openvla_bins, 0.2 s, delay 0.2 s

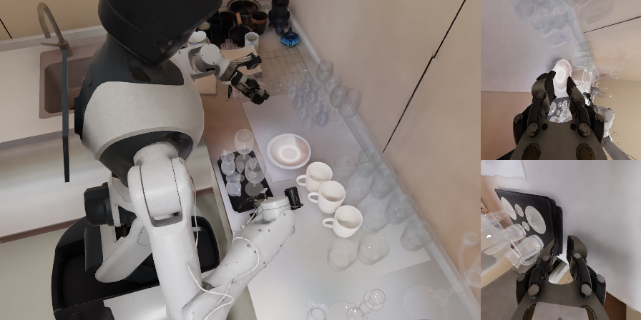R 55 161 1193, -18 3 98, 25 97 2, 20. L 88 -232 1320, 83 50 26, 35 -10 -93, 19. Camera 1083, 0 -58 -81

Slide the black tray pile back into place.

128 128 129 128 128 128 41 128 128 128 128 128 128 42
